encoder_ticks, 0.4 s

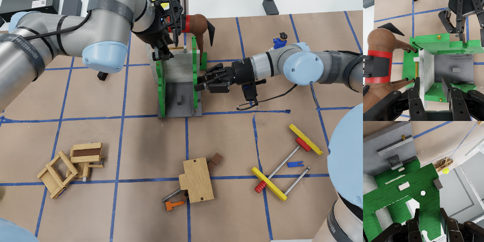R joints 84 -60 99 -88 -19 73, 577 -46 165, -11 97 -23, -91 0 42, 35. L joints -102 -112 -85 -53 76 77, 658 36 239, 25 -29 -92, -97 -1 -26, 39. Camera 175 -20 791, 40 4 -91, -2 -100 -5
3004,1369,3171,1048,1835,2878,35,885,772,1075,1440,2918,2926,39

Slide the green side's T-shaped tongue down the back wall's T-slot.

3003,1379,3166,1047,1833,2875,0,885,772,1075,1440,2918,2926,39
